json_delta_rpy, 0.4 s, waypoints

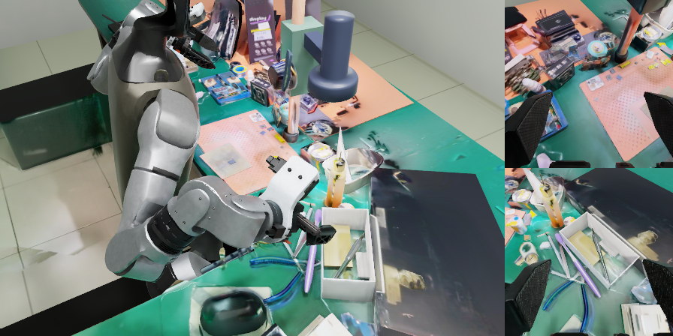R 166 -277 186, 75 32 -57, 39 -92 0, 82. L 168 275 174, 75 -33 -57, -38 -93 4, 82. Camera -66 -723 731, 23 71 -67, 95 -32 -2

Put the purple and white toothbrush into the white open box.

{"right": {"position": {"x": -1.1, "y": 2.6, "z": -15.6}, "rotation": {"roll": -3.8, "pitch": 1.1, "yaw": 4.3}, "grip": 0.88}}
